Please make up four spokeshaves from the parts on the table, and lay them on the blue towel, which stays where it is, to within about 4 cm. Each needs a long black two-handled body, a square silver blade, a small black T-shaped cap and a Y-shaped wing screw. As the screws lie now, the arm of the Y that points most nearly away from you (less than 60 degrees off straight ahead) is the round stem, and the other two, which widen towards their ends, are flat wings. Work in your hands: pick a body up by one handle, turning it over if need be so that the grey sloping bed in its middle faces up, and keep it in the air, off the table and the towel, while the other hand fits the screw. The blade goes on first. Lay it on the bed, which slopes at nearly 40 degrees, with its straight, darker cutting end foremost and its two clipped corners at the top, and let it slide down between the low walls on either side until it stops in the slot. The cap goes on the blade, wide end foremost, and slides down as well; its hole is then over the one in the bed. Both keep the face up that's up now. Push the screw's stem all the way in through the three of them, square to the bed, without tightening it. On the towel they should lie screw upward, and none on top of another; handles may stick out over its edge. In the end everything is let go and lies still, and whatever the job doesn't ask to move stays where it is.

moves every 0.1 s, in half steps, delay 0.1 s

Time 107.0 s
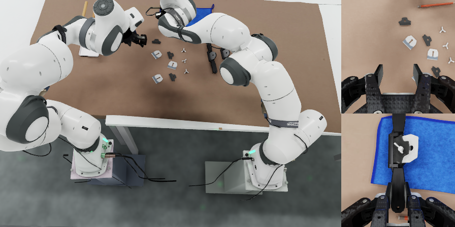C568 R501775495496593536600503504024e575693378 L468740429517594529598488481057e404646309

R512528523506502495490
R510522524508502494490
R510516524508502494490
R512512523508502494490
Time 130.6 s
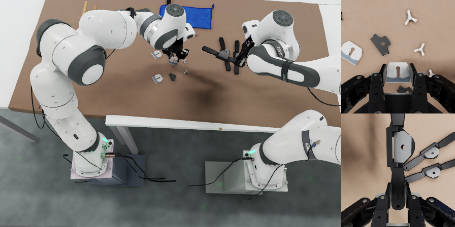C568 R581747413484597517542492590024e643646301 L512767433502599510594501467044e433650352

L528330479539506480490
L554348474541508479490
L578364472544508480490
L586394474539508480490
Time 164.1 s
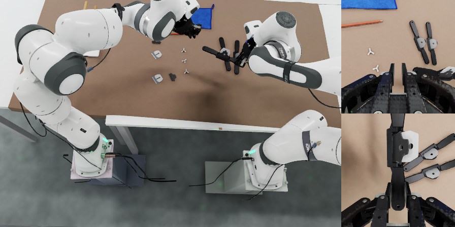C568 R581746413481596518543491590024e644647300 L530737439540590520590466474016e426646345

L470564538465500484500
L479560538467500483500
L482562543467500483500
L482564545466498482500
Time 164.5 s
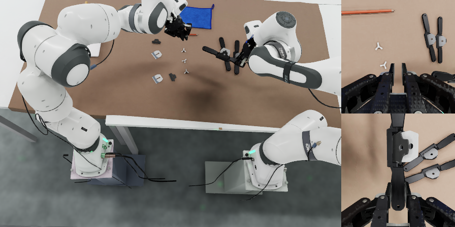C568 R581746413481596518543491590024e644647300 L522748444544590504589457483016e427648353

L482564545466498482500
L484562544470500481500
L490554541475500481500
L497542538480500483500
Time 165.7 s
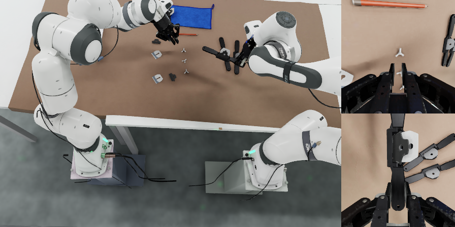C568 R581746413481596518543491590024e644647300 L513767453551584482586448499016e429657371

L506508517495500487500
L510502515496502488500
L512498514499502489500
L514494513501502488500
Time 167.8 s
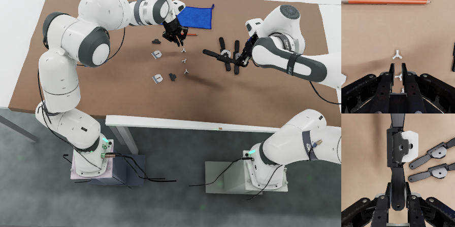C568 R583745411478597505536503593024e645646303 L520769451530595486595469494016e436659371

R496506536474482502490 L512502494525496553500
R497506538474482502490 L511518495521496545500
R499506537474482502490 L510532502518496540500
R499506537476484501490 L505546511514496527500
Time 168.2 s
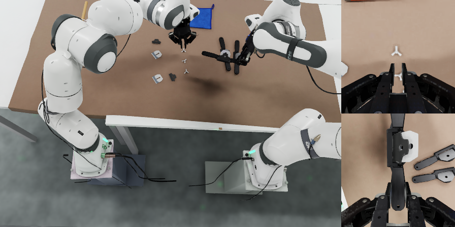C568 R582744412475597492528515595024e642645311 L523770447508600496599492493016e442660369

R499506537479486499490 L499548516509498518500
R499506534481488498490 L494540519508498512500
R499506534481486498490 L492530520508496507500
R501506533480486501490 L496520518510496506500
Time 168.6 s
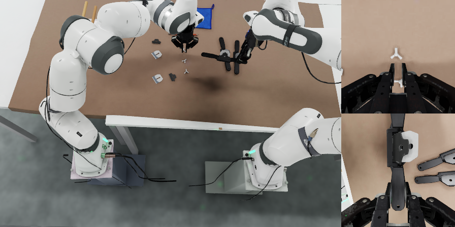C568 R582744413476595481523524594024e638643318 L523777447502600495600498492016e446663370

R501506533485488501490 L499512516511498503500
R502508535484488499490 L499512516511498503500
R501508533482488500490 L501514515511498503500
R500508531484490499490 L498514514511498503500
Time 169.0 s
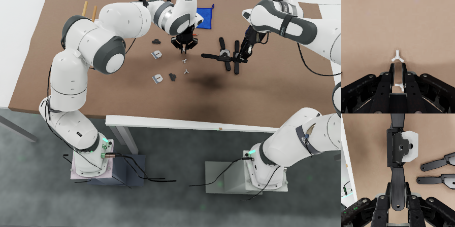C568 R583744413476593472517532593024e633643323 L523779448502600495600498493016e447664371

R500508536482488500490 L498510514511498503500
R502508535480486501490 L498506514511498503500
R502508535485488501490 L497502513511498503500
R502510535490492498490 L497502513511498503500
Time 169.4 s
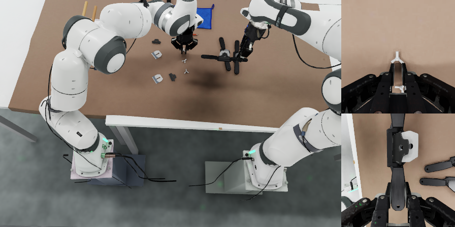C568 R583743414476590465512539591024e629642328 L524780448502600495600498493016e447665372

R500512531495496498490 L497502513511498503500
R499510525 L497502508509498504500
R500508522 L498502501506498504500
R501508520
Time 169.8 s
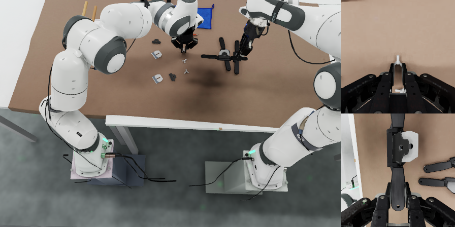C568 R583743416477590462511541591024e625643332 L523780450500600500600500494016e447665371

R503508519
R501508515 L496500500
R500508509 L496498500
R499504503 L496498500
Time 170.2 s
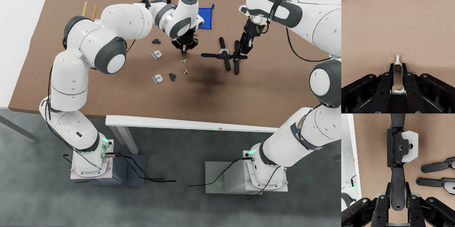C568 R583744418477589461510542590024e624643333 L524780449500600501600500494016e447665371

L499496498
R500496496
R500496496
R500496496
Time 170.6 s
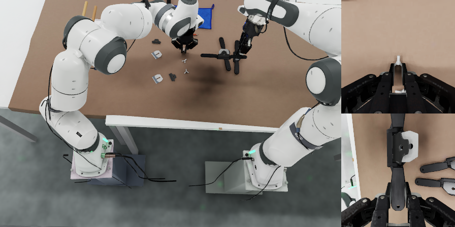C568 R583745419478589461510542590024e622643335 L523780449500600501600500494016e447665371

R500496496
R500496496
R500496496
R500496496
R500496496
R500496496
R502498495
R502500495
R503504496
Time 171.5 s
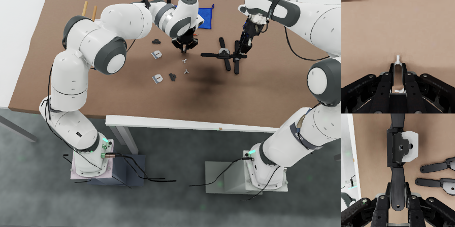C568 R583744419477589461510542590024e623643334 L524780449500600501600500494016e447665371

R503504496
R503506496
R501504497
hold
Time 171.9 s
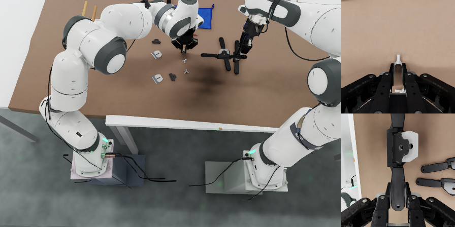C568 R583744418477589461510542590024e623643334 L523780449500600501600500494016e447664371

hold
L500502500
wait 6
L500502500497500499520
L500502500497500499520
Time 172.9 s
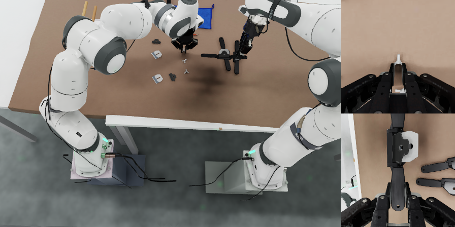C568 R583744418477589461510542590024e623643334 L523780449500600501600500494017e447664371

L500502500497500499519
L500502500497500499506
hold
hold
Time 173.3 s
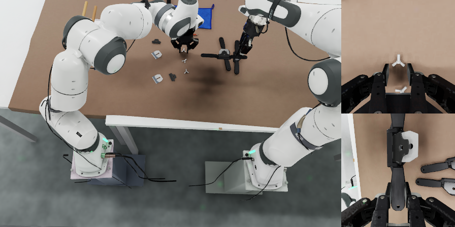C568 R583745418477589461510542590024e623643334 L523780449500600500600500494036e447664371

hold
hold
hold
L504500500
L504500500
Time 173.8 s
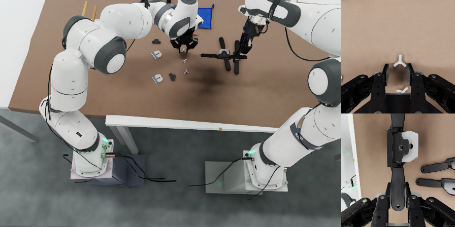C568 R583744418477589461510542590024e623643334 L522780449499600500600501494036e447664371

L506500499
L506500499
L506500499
L505500502
L504500503
hold
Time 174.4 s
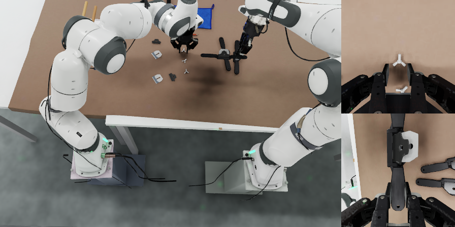C568 R583744418477589461510542590024e623643334 L523780449500600500600500494036e447664371

hold
hold
L503504501
L503504501
hold
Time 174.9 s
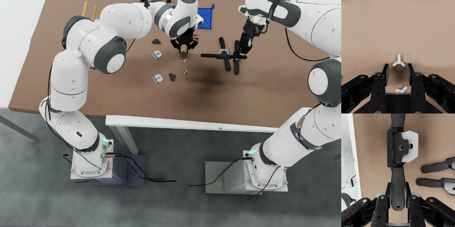C568 R583744418477589461510542590024e623643334 L523780449500600499600500494036e447665371

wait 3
L500502500
L500504500
L500506500
L500508500
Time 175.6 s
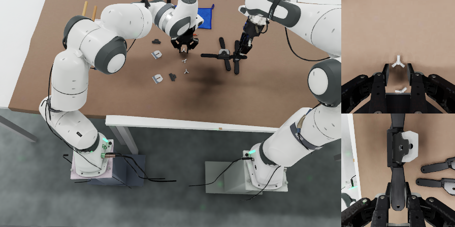C568 R583744418477589461510542590024e623643334 L523781449500600499600500494036e447665372

L500508500
L501506502
hold
hold
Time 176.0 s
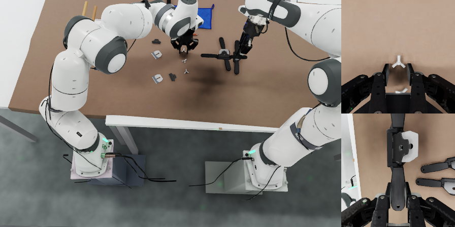C568 R583745418477589461510542590024e623643334 L523782449500600499600500494036e448665372

hold
L501500502502500499464
L501500502502500499464
L501500502502500499465
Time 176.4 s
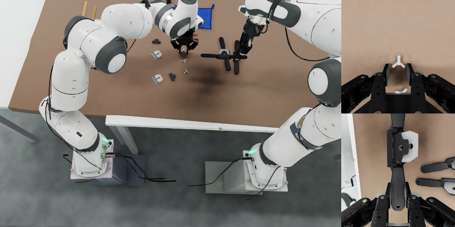C568 R583745418477589461510542590024e623643334 L523782449500600499600500494023e448665372

L501500502502500499477
L501500502502500499477
L501500502502500499477
hold
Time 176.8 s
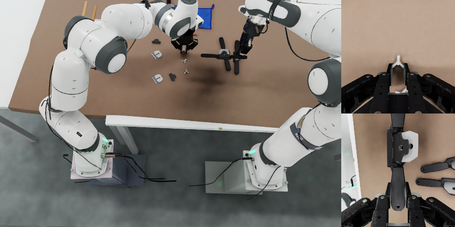C568 R583745418477589461510542590024e623643334 L523781449500600499600500494023e448665372

hold
hold
hold
L496502497
L496502497
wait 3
L497480499
L497460499
L498426496487496496490
L497394495473494491490
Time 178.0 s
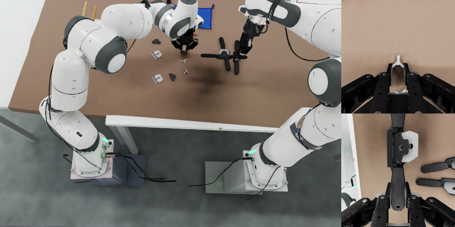C568 R583745418477589461510542590024e623643334 L524781450501600499600499494023e447665372

L498374492460492487490
L502372495453490483490
L511382490451490483490
L520394486450490481490
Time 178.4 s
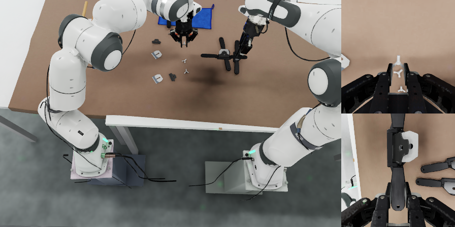C568 R583745418477589461510542590024e623643334 L523763448509597479600491502023e443664374

L533408481450490481490
L544420480450490481490
L552432478450492481490
L555436476448490482490
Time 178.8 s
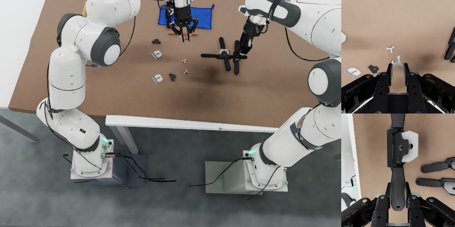C568 R583745418477589461510542590024e623643334 L526749444520588457598483511023e442668379

L558440473448488482490
L561440471448488482490
L561442466448488482490
L561442465446488483490
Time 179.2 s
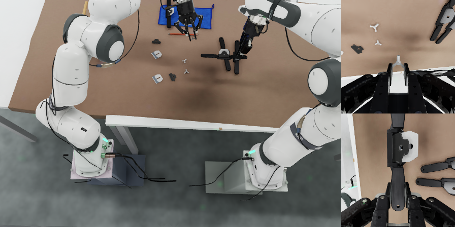C568 R583745418477589461510542590024e623643334 L534743439530575441595477520023e443674385

L560442463446488483490
L560440463446488483490
L559438461447488484490
L558434459447490484490
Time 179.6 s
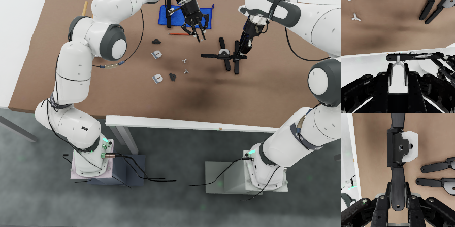C568 R583745418477589461510542590024e623643334 L545736432543551426590475535023e443681391

L559432457448490482490
L560430454448490482490
L563442452448490482490
L566452448449492483490
